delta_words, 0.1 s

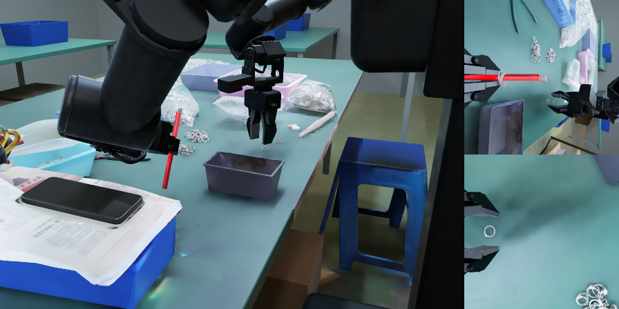R 74 351 1075, -2 100 -2, -61 0 79, 43. L -122 289 821, 30 50 81, 94 0 -34, 10. Camera 389, 0 35 94, 100 0 0

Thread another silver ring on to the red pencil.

R right 11 down 5 away 10 tipaway 1 tipright 1 open 1 L right 0 close 10
